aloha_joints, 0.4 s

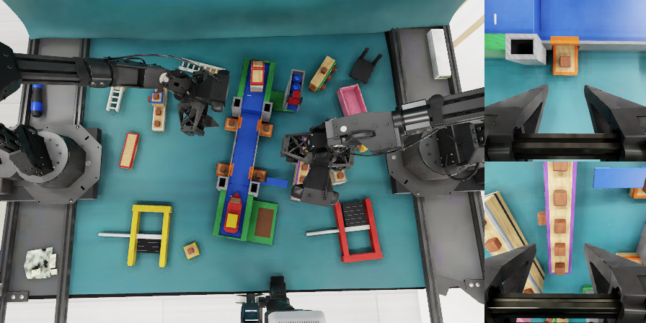R joints 1 0 34 0 55 -75, -11 -154 85, 0 1 -100, 21 98 1, 51. L joints 24 9 34 -39 27 66, 111 68 59, -9 -49 -87, -98 18 0, 38. Camera -164 7 800, 21 0 -98, -2 -100 0
[0.411, 0.160, 0.594, -0.681, 0.465, 1.160, 0.60, 0.025, 0.007, 0.594, -0.004, 0.958, -1.316, 0.80]

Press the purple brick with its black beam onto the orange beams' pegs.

[0.411, 0.160, 0.594, -0.681, 0.465, 1.160, 0.58, 0.020, 0.089, 0.641, -0.005, 0.839, -1.319, 0.78]
